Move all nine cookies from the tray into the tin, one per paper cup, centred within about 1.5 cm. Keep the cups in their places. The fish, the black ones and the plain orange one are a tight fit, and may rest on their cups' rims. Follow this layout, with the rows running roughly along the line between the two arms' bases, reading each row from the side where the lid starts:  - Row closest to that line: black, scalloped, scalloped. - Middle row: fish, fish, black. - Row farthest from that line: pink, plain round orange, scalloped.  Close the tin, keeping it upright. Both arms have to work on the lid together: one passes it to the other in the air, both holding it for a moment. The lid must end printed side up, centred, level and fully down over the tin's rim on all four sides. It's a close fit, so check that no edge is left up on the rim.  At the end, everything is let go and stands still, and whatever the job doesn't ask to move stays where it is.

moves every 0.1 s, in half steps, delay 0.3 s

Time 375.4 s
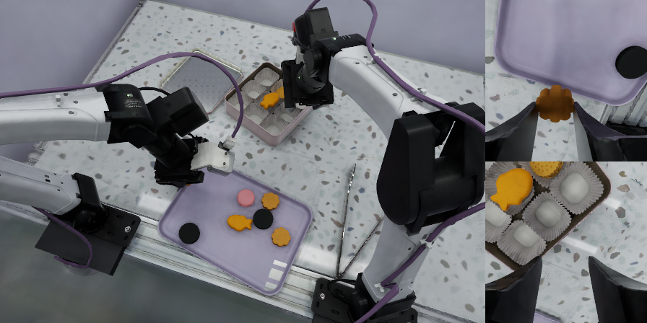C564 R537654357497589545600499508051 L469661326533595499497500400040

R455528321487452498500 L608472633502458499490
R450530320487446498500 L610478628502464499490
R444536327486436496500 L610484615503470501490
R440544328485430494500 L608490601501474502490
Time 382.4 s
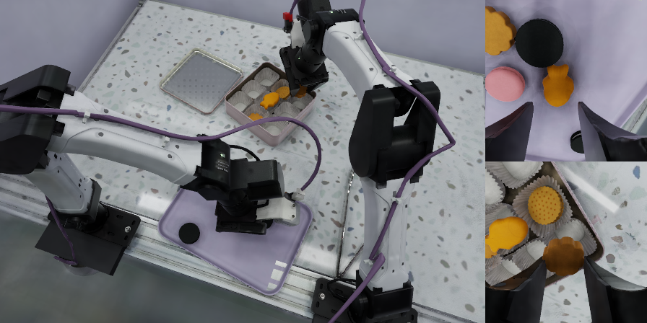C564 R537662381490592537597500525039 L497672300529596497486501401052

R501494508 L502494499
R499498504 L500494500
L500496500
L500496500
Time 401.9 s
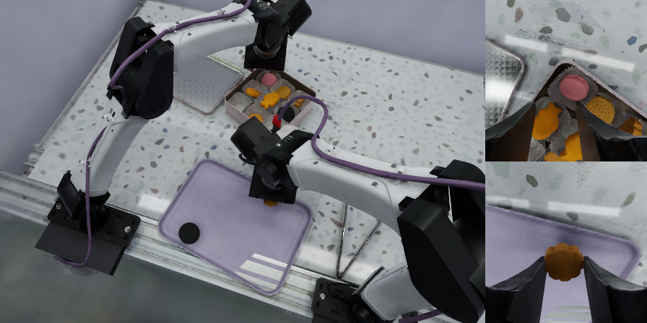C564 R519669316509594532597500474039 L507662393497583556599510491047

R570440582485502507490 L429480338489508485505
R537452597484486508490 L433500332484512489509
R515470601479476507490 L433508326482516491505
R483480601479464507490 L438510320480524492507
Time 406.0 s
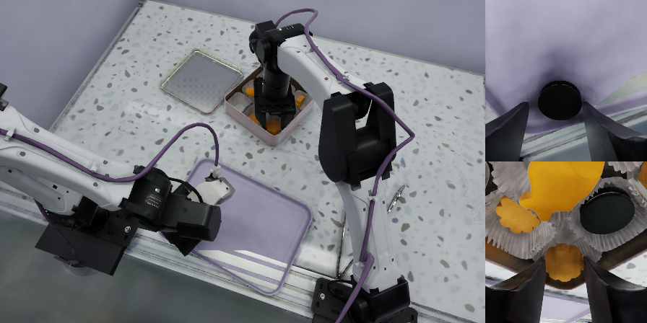C564 R519672361501600510600499501039 L468678295520595523566505425062

R498500507507502502507 L506506504501500497491
R500498506504502501506 L506504504501500497460
R501496502 L506502504502500499460
R501482502 L505486503502500499460
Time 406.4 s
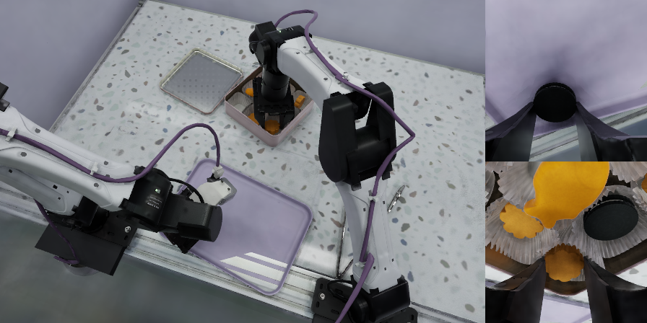C564 R519673362500599511600500501048 L469678294522595522566502425044

R501472502 L505472503
R501448502 L507446508
R501422502 L511420513
R503396509508504504500 L532404552500496494490
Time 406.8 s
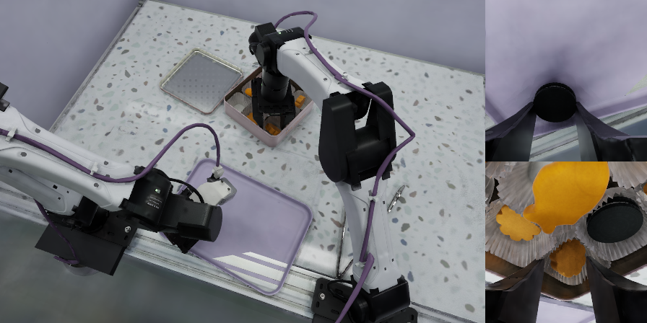C564 R519673362500599511600500501045 L469678294522595522566502425044

R511388507509504503500 L544404588500494494490
R535386511515510506500 L550422635501500497490
R558376523520516510500 L552436649503514501490
R581364540532520515500 L558448656501536502490
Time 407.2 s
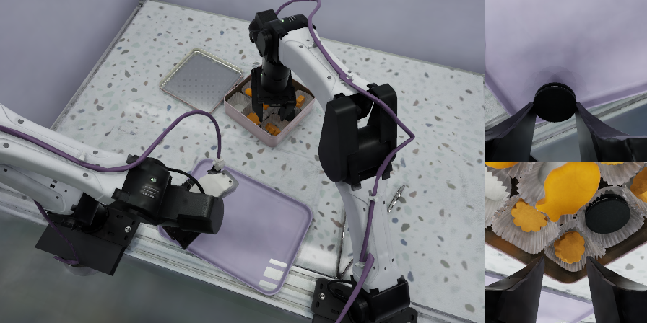C564 R518664364498599516600501501045 L473668300523595523569501428044

R598354560544524519500 L567454655501552502490
R603358569553524520500 L572458657500568500490
R597368575558522521500 L577458660501578496490
R591388575556518517500 L577462662500586494490
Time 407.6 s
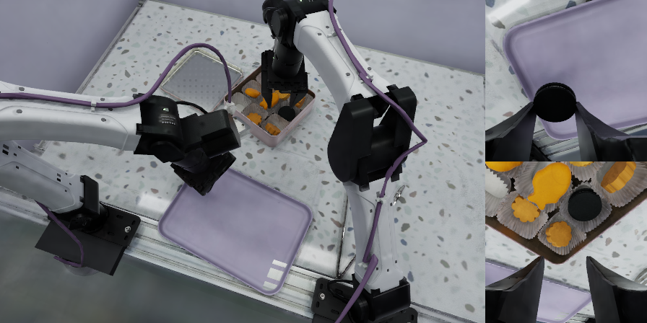C564 R527651368497597524600505493045 L480661325520595523569503428044

R587402578554516516500 L575468661500588494490
R582416576548514511500 L570474652500584494490
R579422571543512509500 L565478645500578494490
R566434560538510506500 L552488618498564494490
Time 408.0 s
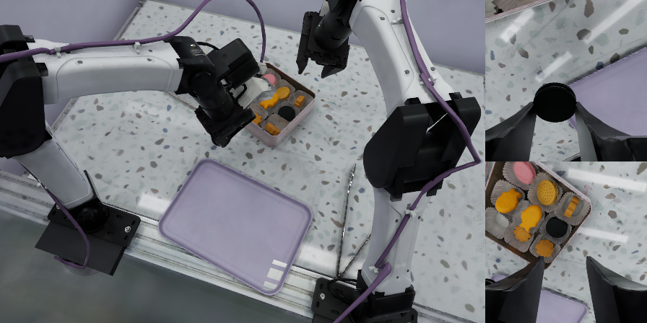C564 R543635377494588547597516482045 L490658352525596515545502411044

R556440553534508506500 L541494596498552494490
R537452542528504503500 L523500556496538495490
R523464530524502502500 L515502531494528496490
R513468521520500502500 L508494512496518495490
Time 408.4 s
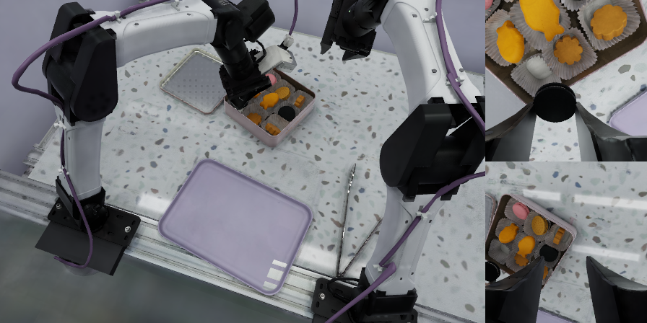C564 R553631385496581558595522477045 L500659374529595508518502402044

R509470514515498501500 L509486508497512492490
R511458513515498501500 L509482508499508492490
R511454513517498501500 L509480508499506492490
R512456511515500499500 L509480508499504492490
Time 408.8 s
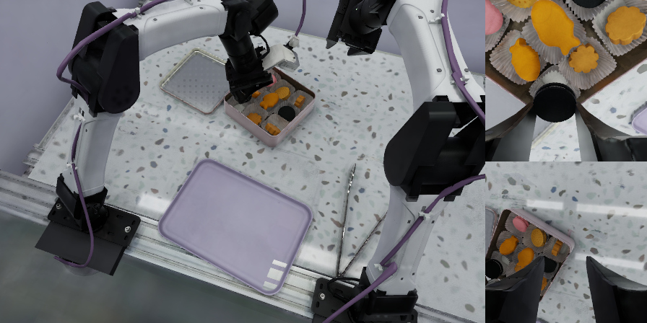C564 R555632387496579561594523477045 L500662377528596503509501400044

R512456511515500499500 L509480508499504492490
R511458509515500499500 L507482508499504492490
R509460508513500500500 L504488507498502494490
R504468507511500501500 L501494502
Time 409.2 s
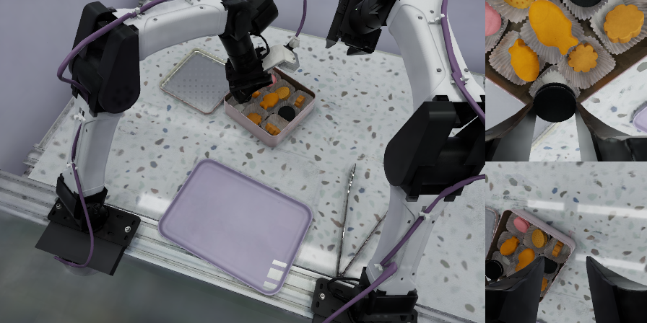C564 R555632388495579562594524477045 L501661377529596503507501400044

R499484504
R497500503 L501504497
R498508501 L501504497
R498510501 L500504500
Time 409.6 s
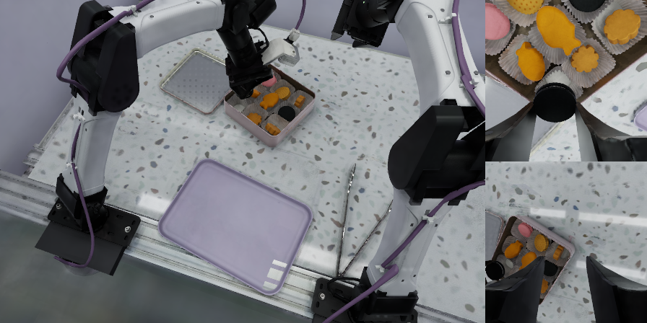C564 R557626389495574567594525479045 L501659378532595502506500400044

R498508501
R498508501
R498508501
R498508501
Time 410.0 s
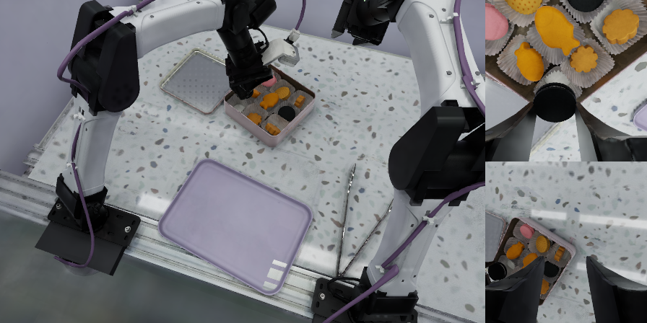C564 R557626389495574567594525479045 L501659378532595501506499400044

R498508501
R498508501
R498510501
R498508501
R500510500
R500510500
R500510500
R500510500
R497506499 L499516503502502499490
R497502499 L497532505
R489494497498498501500 L497546505
R482486496499498503500 L495558504
R467478490501496504500 L497556503
R449474487502494506500 L497552505
R430468479503492509500 L497540505
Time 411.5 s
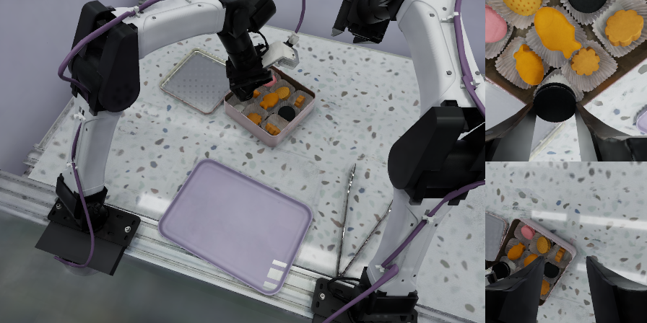C564 R557624390495573568594526479045 L501663378532595501505500400044

R418452475506490513500 L497528505
R413436468510490516500 L497520503
R413422462514492516500 L495516504
R413408455516494518500 L492516501501502502514
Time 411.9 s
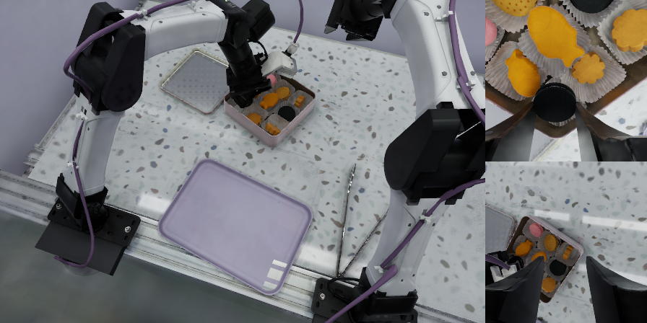C564 R549623389491573568595528483045 L502668378532595501505500400044

R415404453519494519500 L491514499499502503507
R415410453518494521500 L491514499499502503507
R416422456516494522500 L491512499
R418428462516492522505 L494492500
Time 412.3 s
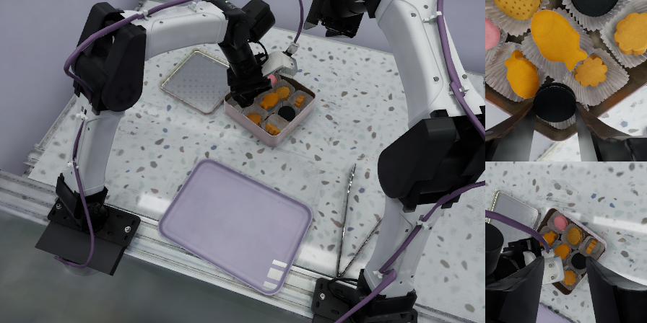C564 R537614385483568571593534489045 L502668379533594502505500400053

R418430462516492522505 L496472501
R422428461518492521506 L498438501
R425426460518492521500 L501408502
R434428461518492521500 L480402523501488497500
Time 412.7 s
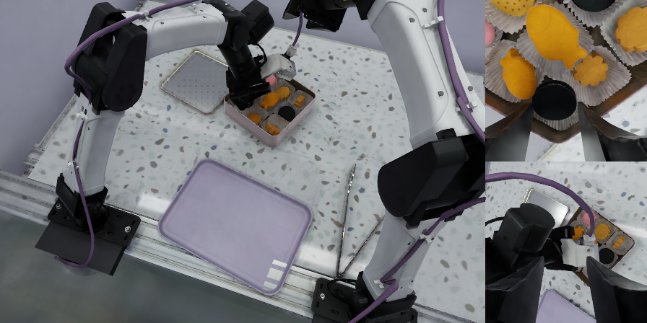C564 R524606381474562574590543495049 L501669378532595501504500400051

R439432463517492520500 L453414537501476497500
R449442467515492518500 L401444565499452498495
R454448469512492517500 L369456588499432498494
R461454471511494513500 L354464606504416494491
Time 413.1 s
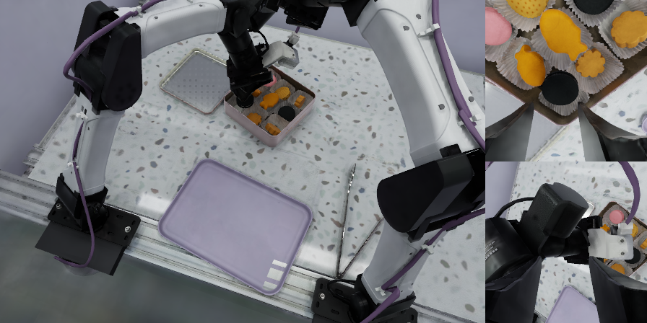C564 R514598376466556576587550502052 L500661382532595503507500400051

R468458473508494512500 L351470615508408493494
R475462475508496510500 L362484616513408494492
R482466477508496510500 L372492615515412493495
R489466480509498508500 L396500598515426495500
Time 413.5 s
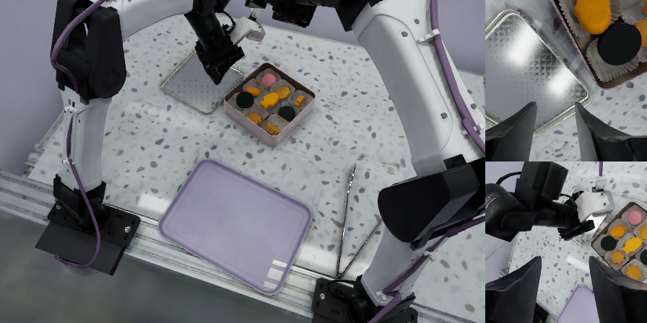C564 R508595374461552576584554506052 L477662396529595510542497409041

R492466482509498508500 L417512585513440496500
R492470484508498506500 L451522556508460497500
R492474484506498506500 L474530536504474499500
R492476484506498504500 L493522517503484501500
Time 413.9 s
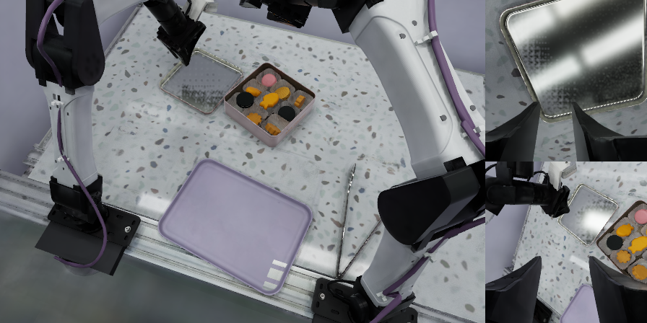C564 R507594373460551576583555507052 L457663412524594525574500432037

R495476485506498504500 L499508511504490501500
R497480491505500503500 L499496511504492501500
R499492496 L501492510504494501500
R499504503 L500492506504494501500
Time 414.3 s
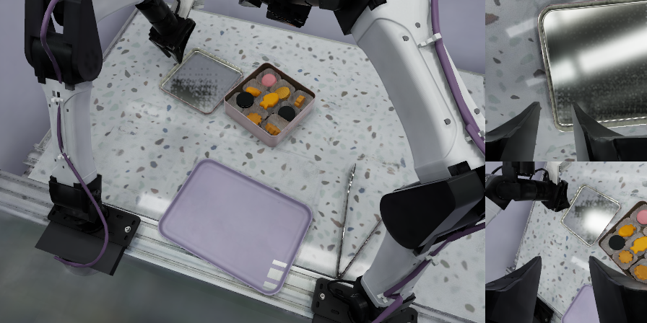C564 R506591372459549577582556509052 L455668415522594527579499439037

R499512504 L500492506504494501500
R501512504 L500492506504494501500
R501512504 L499492504
R501512504 L501492502
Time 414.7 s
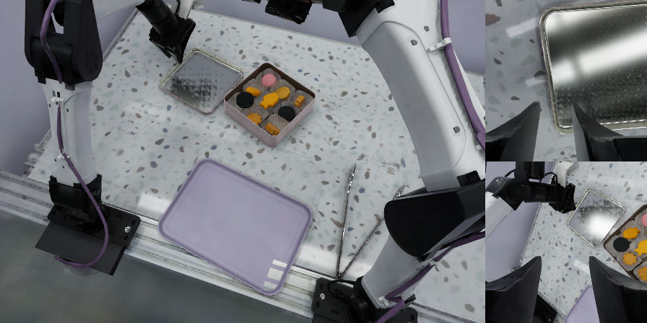C564 R506589371458546578581557510052 L455668415522593528580499440037

R501510504 L502492499
R501510504 L502492499
R501510504 L502492499
R499510503 L502492499
